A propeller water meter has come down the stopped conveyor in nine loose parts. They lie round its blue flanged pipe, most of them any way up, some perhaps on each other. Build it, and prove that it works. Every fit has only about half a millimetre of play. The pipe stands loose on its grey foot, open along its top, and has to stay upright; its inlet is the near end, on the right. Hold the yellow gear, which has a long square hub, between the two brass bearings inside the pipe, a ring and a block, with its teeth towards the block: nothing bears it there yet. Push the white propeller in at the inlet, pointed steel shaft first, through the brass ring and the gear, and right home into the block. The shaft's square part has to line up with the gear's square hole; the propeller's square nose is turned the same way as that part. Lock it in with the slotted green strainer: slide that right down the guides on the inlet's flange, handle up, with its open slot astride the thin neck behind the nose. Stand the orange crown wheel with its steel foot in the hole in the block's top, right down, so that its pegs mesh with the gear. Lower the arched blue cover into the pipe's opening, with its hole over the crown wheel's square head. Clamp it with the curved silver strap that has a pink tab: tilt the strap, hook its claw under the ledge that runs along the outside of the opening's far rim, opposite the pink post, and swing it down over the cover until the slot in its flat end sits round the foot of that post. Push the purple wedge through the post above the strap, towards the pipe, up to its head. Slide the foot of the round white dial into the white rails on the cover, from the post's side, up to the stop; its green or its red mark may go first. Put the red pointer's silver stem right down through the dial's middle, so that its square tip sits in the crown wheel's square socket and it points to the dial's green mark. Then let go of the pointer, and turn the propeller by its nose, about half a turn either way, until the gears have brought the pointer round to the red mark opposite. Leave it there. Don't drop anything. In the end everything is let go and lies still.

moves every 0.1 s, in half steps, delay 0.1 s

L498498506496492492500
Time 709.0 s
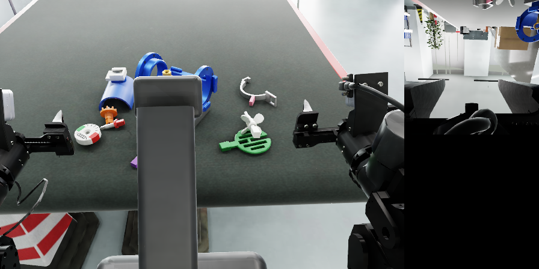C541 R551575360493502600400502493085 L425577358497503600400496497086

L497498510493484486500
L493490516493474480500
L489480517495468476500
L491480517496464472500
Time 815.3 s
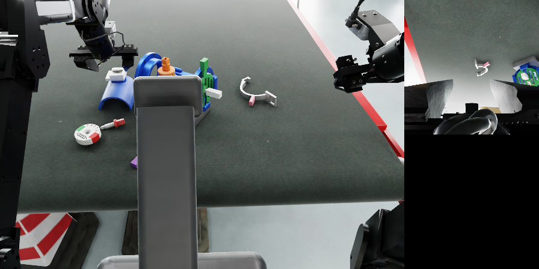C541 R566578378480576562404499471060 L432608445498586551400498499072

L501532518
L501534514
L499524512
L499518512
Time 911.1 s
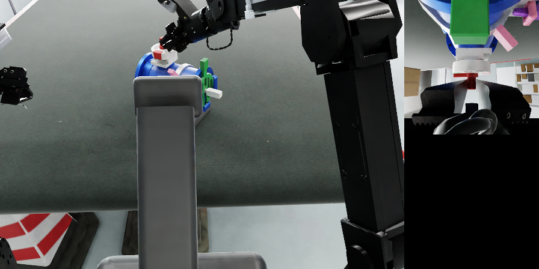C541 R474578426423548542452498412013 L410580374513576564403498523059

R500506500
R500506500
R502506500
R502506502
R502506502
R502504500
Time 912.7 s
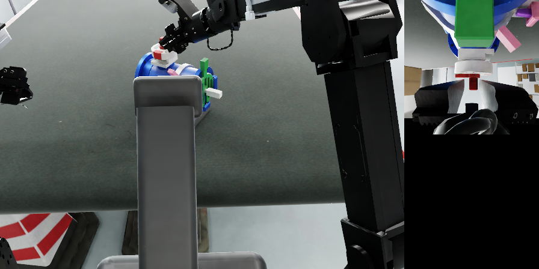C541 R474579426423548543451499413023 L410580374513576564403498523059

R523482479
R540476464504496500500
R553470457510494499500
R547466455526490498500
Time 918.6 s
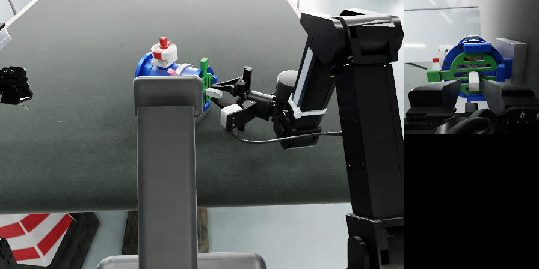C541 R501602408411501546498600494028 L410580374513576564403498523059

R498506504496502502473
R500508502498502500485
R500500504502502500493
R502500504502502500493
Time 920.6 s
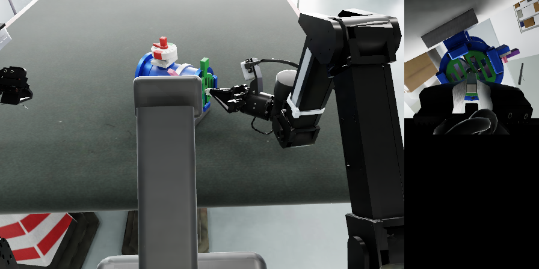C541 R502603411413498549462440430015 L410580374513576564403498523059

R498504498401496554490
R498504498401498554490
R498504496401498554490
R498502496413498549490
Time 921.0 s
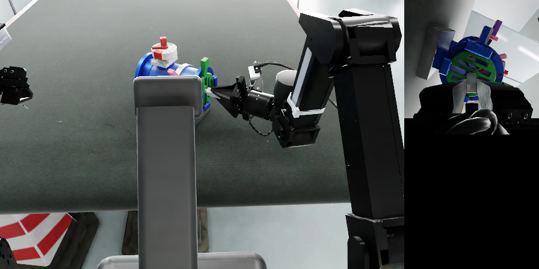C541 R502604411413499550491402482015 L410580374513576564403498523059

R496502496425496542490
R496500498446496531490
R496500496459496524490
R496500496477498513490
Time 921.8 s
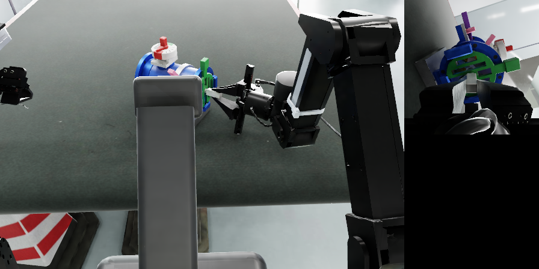C541 R502605410414500550515405526015 L410580374513576564403498523059

R496500496
hold
hold
hold
hold
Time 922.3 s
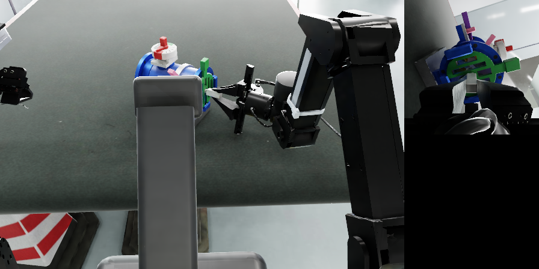C541 R502605410414500551515404525015 L410580374513576564403498523059

R500500500500500500520
R500500500498500500520
R500500502498500500515
R502502504
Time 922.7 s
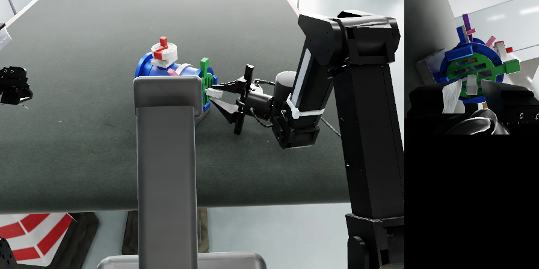C541 R502605410413500549515404525033 L410580374513576564403498523059

R516500495
R531500488
R553484485
R563466486
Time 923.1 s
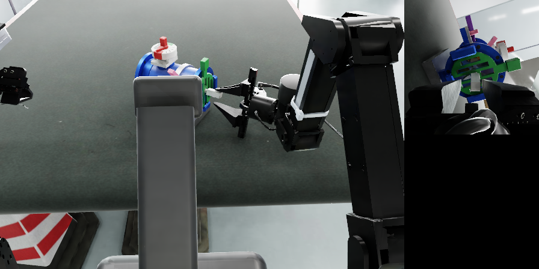C541 R508604407413501549515405527034 L410580374513576564403498523059

R542472494
R538450506
R543424515
R557404521498502502510
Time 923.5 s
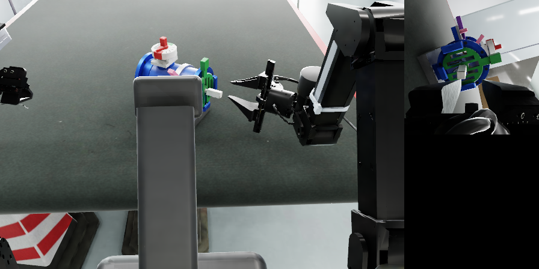C541 R515595407413499549514404524034 L410580374513576564403498523059

R559408523494504502510
R555410519494502502506
R557408517
R544440501
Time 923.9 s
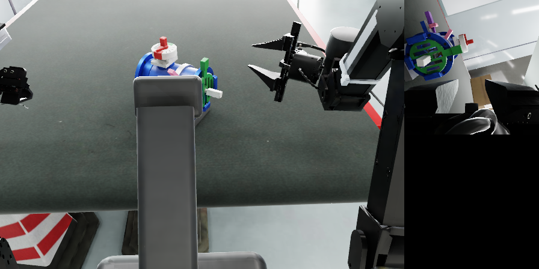C541 R527575411413499550515404523044 L410580374513576564403498523059

R529470484496500500500
R499518480
R479546483
R471556486
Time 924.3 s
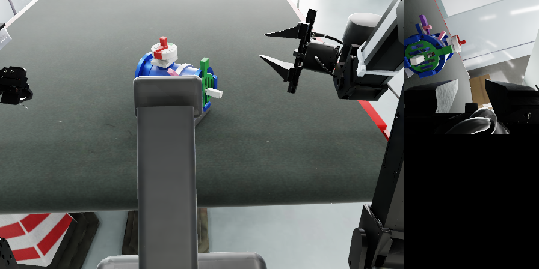C541 R527578407413500548515404525044 L410580374513576564403498523059

R469558490
R472554494
R476548497
R484532499
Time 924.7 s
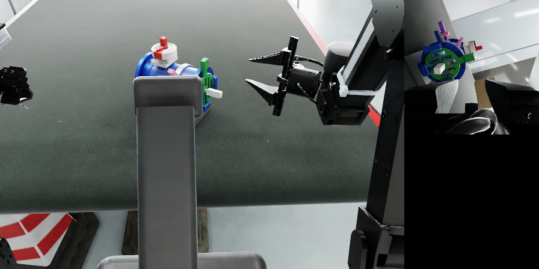C541 R520589404412500548514405526044 L410580374513576564403498523059

R488526501
R490524501
R492522502
R494516502
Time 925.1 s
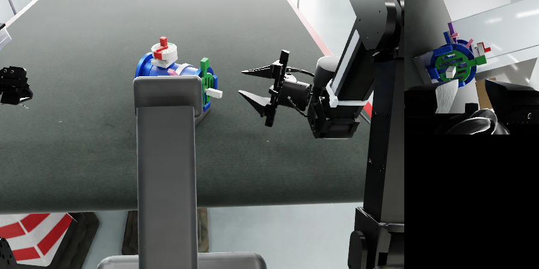C541 R518594402412500548514404525044 L410580374513576564403498523059

R496514504
R496514504
R496514504
R496512504
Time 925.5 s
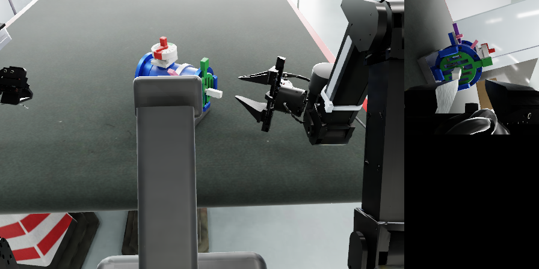C541 R516597402412500548514404525044 L410580374513576564403498523059

R498512504
R500508504
R504502506
R504500506
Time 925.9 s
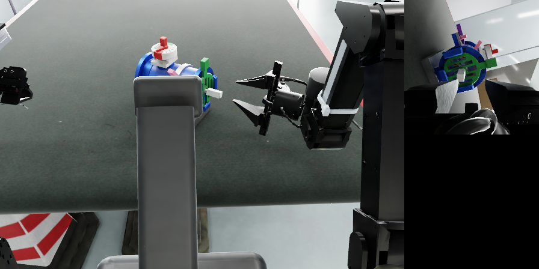C541 R515598401412500548514404525044 L410580374513576564403498523059

R504500506
R504500506
R504500506
R504500504
hold
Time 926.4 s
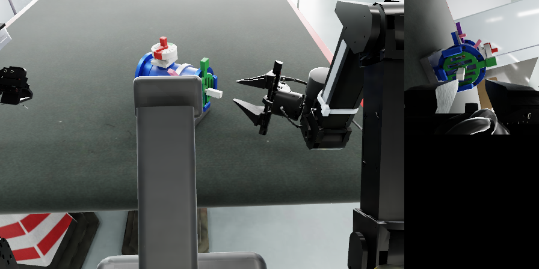C541 R515598402413499549514404525044 L410580374513576564403498523059

hold
hold
hold
hold
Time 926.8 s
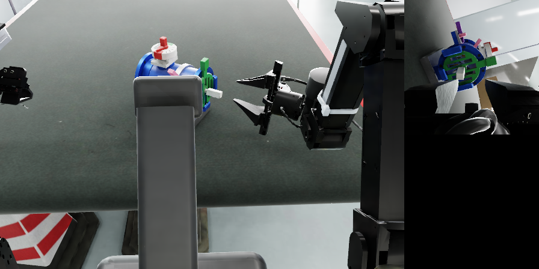C541 R516599402413500550515404525044 L410580374513576564403498523059

hold
hold
hold
hold
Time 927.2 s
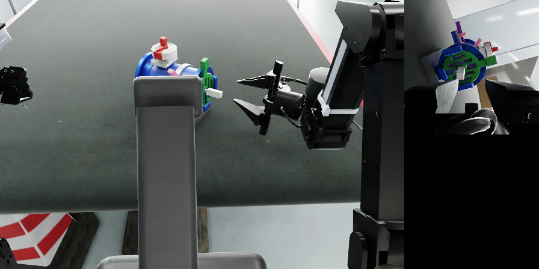C541 R516599402413500550515404525044 L410580374513576564403498523059

hold
hold
hold
hold
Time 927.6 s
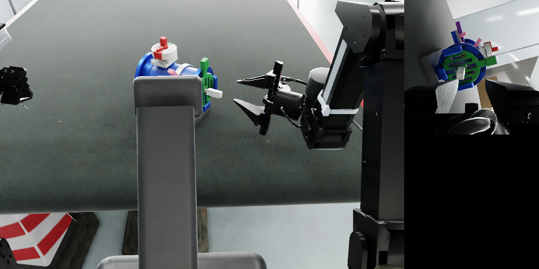C541 R516599402413500550515404525044 L410580374513576564403498523059

done
